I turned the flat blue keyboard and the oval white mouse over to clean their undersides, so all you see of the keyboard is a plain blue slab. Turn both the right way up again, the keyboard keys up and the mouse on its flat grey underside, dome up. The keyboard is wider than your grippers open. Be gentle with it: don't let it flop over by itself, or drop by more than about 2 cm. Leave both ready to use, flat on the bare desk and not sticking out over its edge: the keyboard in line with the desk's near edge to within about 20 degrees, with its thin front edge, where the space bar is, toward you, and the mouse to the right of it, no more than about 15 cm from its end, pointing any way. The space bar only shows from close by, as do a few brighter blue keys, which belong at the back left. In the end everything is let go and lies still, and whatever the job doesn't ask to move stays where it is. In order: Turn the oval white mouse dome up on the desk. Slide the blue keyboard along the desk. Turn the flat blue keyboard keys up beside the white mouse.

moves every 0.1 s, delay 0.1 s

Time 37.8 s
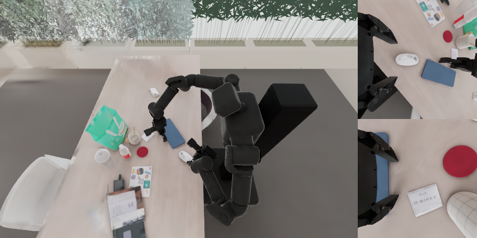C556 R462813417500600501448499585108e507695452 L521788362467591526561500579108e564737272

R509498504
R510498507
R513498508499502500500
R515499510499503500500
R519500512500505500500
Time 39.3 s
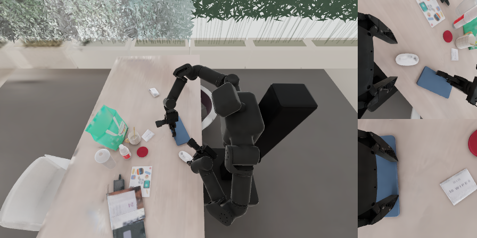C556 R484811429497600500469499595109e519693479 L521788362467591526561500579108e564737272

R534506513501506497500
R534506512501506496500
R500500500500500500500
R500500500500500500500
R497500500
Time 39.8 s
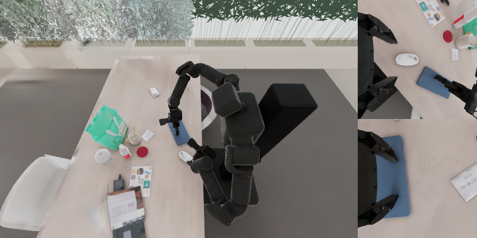C556 R491811431499600500473500596108e523692484 L521788362467591526561500579108e564737272

R486501497500502503500
R490500497
R496500498
R498499499
R498499499
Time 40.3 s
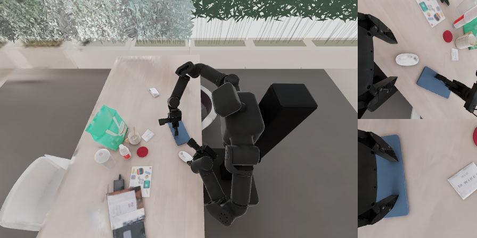C556 R489811431497600500475499597109e523692483 L521788362467591526561500579108e564737272

R495493498500499500500
R491486496
R479488493500495500500
R472494492500493500500
R475498494501495500500
R481501495501496500500
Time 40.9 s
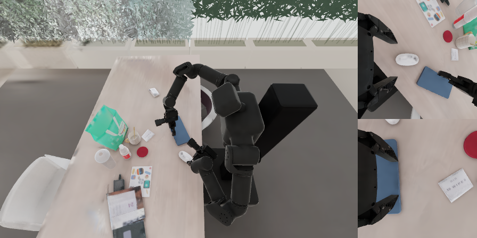C556 R482808428498600500468500595109e518690478 L521788362467591526561500579108e564737272

R484503495501496500500
R486503497501496500500
R490502499
R495504500
R499506501
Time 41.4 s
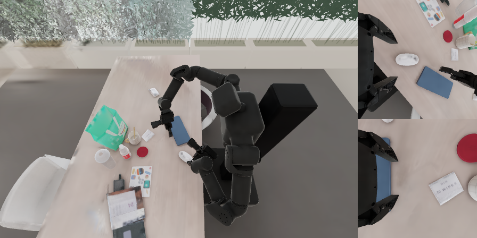C556 R475809426498600500463499593109e514690472 L521788362466591526561500579108e564737272

R501508501
R501508501
R501507500
R501506500
R501505500
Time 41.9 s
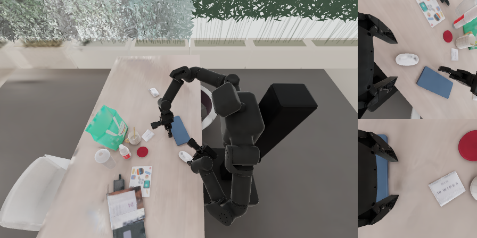C556 R475812427498600500463499593109e513691470 L521788362466591526561500579108e564737272

R501505500
R501503500
R501502501
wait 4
R508501502500500499500
R514501504500500498500
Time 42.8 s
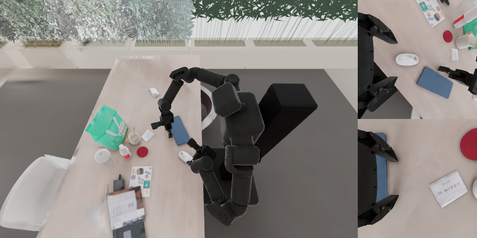C556 R475813427498600500463499593108e513692470 L521788362466591526561500579108e564737272

R516502506
R515501507500500499500
R515500506499501499500
R515500507
R517501509500503499500
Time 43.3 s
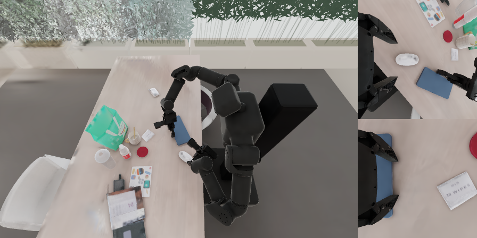C556 R481813428499600499463500593109e516692474 L521788362467591526561500579108e564737272

R518501509501504499500
R520502509501504499500
R521502508500504498500
R522502508500504498500
R522503508500504498500
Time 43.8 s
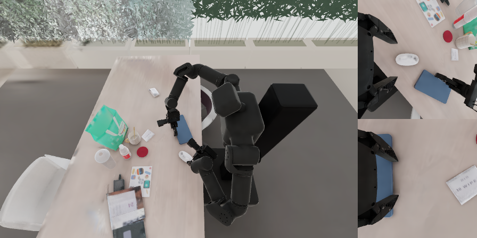C556 R487813431499600500470500595109e520691480 L521788362466591526561500579108e564737272

R522503507500504498500
R522502507500505498500
R522502506500504498500
R523502506500504498500
R523502505500504498500
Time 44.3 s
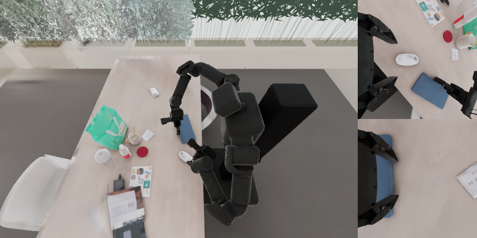C556 R494813434498600500477500597109e525691486 L521788362466591526561500579108e564737272

R523502505500504498500
R524503505500504498500
R523502505500504498500
R524502505500504498500
R523502505500504498500
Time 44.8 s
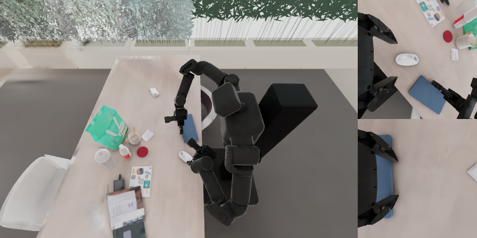C556 R502813436498600500484500599108e530692490 L521788362466591526561500579108e564737272

R522502504500504498500
R523502503500504498500
R524502503500504498500
R524502503500504498500
R524502503500504498500
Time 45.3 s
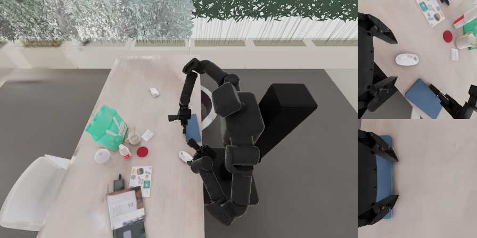C556 R509813437498600500491500600109e535692494 L521788362466591526561500579108e564737272

R524501503500504498500
R523501502500504498500
R523501502500504498500
R522502502500504498500
R521502501500504498500
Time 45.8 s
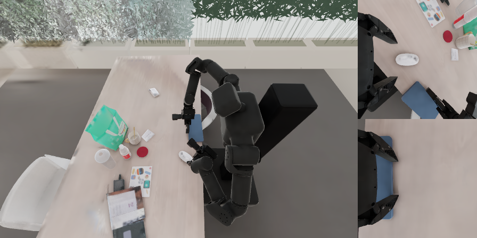C556 R516813438498600500498500600109e540693497 L521788362466591526561500579108e564737272

R518501501500503498500
R513501501
R512501501
R511501501500501499500
R513501501500502498500
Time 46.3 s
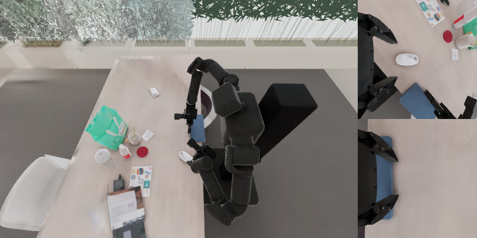C556 R521813439499600500502500600108e543693499 L521788362466591526561500579108e564737272

R512501501
R512501501500502498500
R512501500
R510501500
R509501500
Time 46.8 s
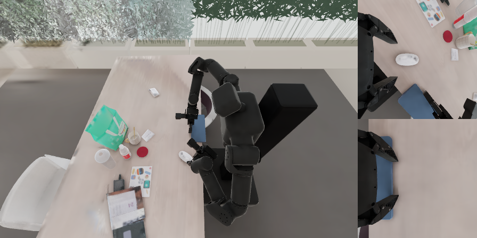C556 R523813439499600500505500600109e544693499 L521788362466591526561500579108e564737272

R508501501
R507501501
R506501501
R506501501
R505501500
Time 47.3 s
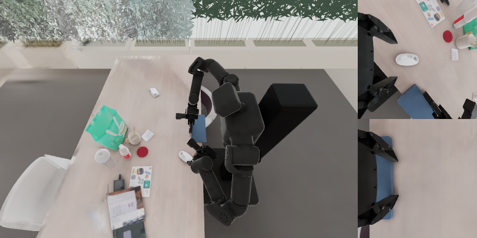C556 R524813439499600500505500600109e545693500 L521788362466591526561500579108e564737272

R504501500
R504501500
R504501500
R503500500
hold
hold
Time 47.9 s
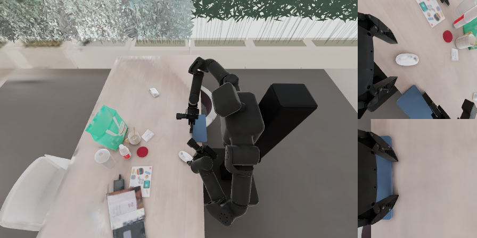C556 R525813439501600500505500600109e545693500 L521788362466591526561500579108e564737272

hold
hold
R494493500
R490486500
R488470500500501502500
R488457500499501504500
